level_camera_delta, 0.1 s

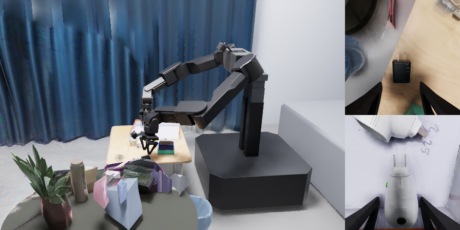R -168 793 2004, 0 99 -15, -100 0 5, 60. L -137 766 1547, -17 98 -10, -50 0 87, 56. Camera 824, 0 34 94, 100 0 0

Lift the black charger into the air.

R500470501498500501502 L500518501500500499501
